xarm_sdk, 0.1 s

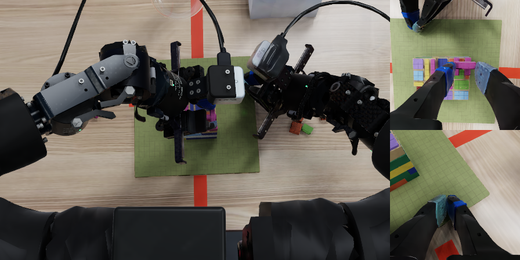R 316 -76 13, 42 67 -61, 85 -53 0, 0. L 238 -20 84, 1 -51 -86, -100 -2 0, 22. Camera -15 -2 849, 29 1 -96, -3 -100 -1
right.set_servo_cartesian([316.5, -76.3, 13.2, -179.6, -52.2, 57.7])
right.set_gripper_position(0)
left.set_servo_cartesian([237.5, -19.9, 83.9, 180.0, -30.5, -88.8])
left.set_gripper_position(201)

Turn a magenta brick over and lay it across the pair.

right.set_servo_cartesian([318.5, -76.3, 14.1, -179.9, -52.6, 57.8])
left.set_servo_cartesian([238.8, -19.5, 75.2, 179.9, -30.5, -88.7])
left.set_gripper_position(107)
